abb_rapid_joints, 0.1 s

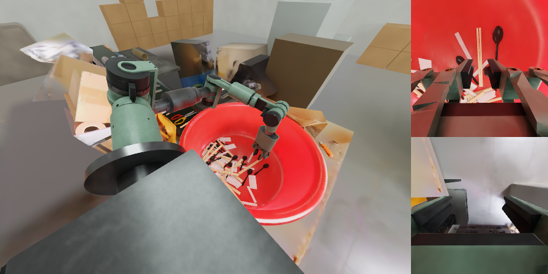R joints 148 -40 -93 -116 105 143 73, 395 -457 324, -1 0 -100, 2 -100 0, 75. L joints 17 67 -10 -89 -76 82 -71, 570 212 110, 1 0 -100, -13 -99 0, 25. Torso joints 597. Base. Head 52 49. Camera 82 48 761, 39 53 -75, 79 -61 -2
T_ROB_R: MoveAbsJ [148.1,-39.8,-93.4,-115.6,104.5,142.5,73.0], vmax, fine, tool0;
T_ROB_R: g_MoveTo 75.4;
T_ROB_L: MoveAbsJ [17.4,67.3,-10.0,-88.7,-75.8,81.9,-71.1], vmax, fine, tool0;
T_ROB_L: g_MoveTo 24.6;
Set_torso [597.0];
Set_base [0.0,0.0,0.0];
Set_head [51.5,48.7];

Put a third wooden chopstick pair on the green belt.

T_ROB_L: MoveAbsJ [18.7,68.3,-9.1,-86.8,-74.8,80.4,-71.1], vmax, fine, tool0;
T_ROB_L: g_MoveTo 31.5;
